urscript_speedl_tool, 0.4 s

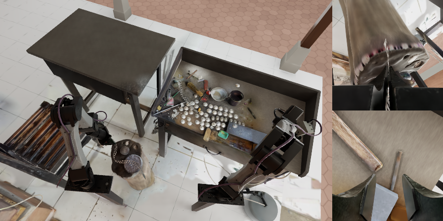R 617 893 389, 65 75 7, 6 4 -100, 43. L -295 1109 440, 40 91 14, 75 -41 52, 1. Camera 969, 2 85 52, 100 -3 0

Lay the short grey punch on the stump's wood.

speedl(in_tool([-0.013, 0.001, 0.026, -0.17, -0.12, 0.12]), a=5) # right
rq_move(126) # right
speedl(in_tool([-0.001, -0.001, 0.000, 0.00, 0.01, 0.00]), a=5) # left
rq_move(255) # left
